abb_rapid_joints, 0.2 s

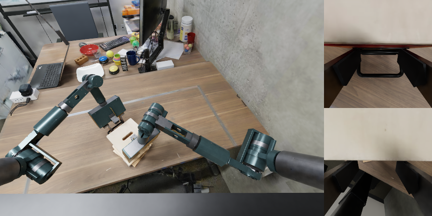R joints -57 106 30 -76 17 91 19, 388 100 121, 18 19 -96, 71 -70 0, 64. L joints -119 -87 124 -76 -42 103 97, 514 224 94, -28 -29 -92, -72 70 0, 60. Torso joints 280. Base. Camera 106 -1 791, 61 0 -79, 0 -100 0
T_ROB_R: MoveAbsJ [-56.8,106.5,29.8,-76.1,16.7,91.3,19.5], vmax, fine, tool0;
T_ROB_R: g_MoveTo 64.4;
T_ROB_L: MoveAbsJ [-119.2,-86.6,124.0,-76.3,-42.4,103.1,97.2], vmax, fine, tool0;
T_ROB_L: g_MoveTo 59.8;
Set_torso [280.0];
Set_base [0.0,0.0,0.0];

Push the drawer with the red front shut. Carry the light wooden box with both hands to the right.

T_ROB_R: MoveAbsJ [-56.8,106.5,29.8,-76.1,16.6,91.3,19.4], vmax, fine, tool0;
T_ROB_R: g_MoveTo 63.1;
T_ROB_L: MoveAbsJ [-118.4,-86.8,124.4,-77.5,-42.1,103.3,96.3], vmax, fine, tool0;
T_ROB_L: g_MoveTo 60.3;
Set_base [-0.1,0.1,0.0];
